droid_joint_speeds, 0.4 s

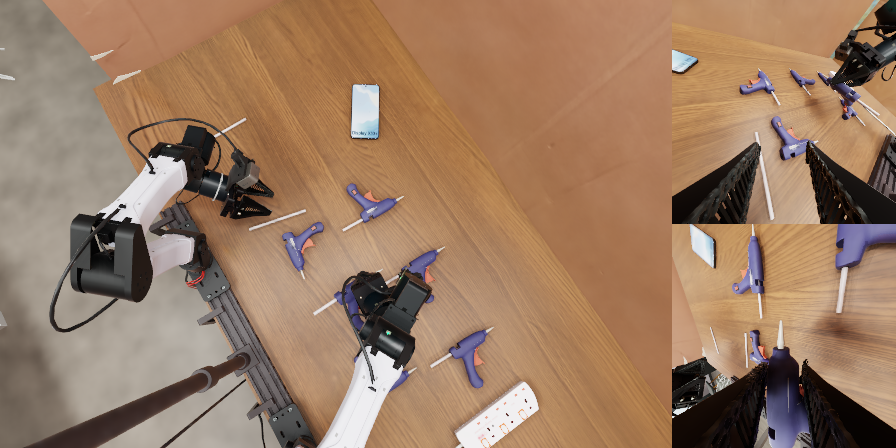R joints 28 98 69 -42 -26 36, 305 -8 121, 10 53 -84, -3 -84 -54, 31. L joints 48 70 32 -59 64 70, 212 256 134, 64 -63 -43, -48 -77 41, 45. Camera 218 -18 999, 11 17 -98, 85 -52 1

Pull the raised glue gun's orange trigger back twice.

[0.21, 0.08, 0.00, -0.03, 0.37, 0.05, 1.00, 0.52, 0.28, 0.11, -0.17, -0.15, 0.53, 0.51]
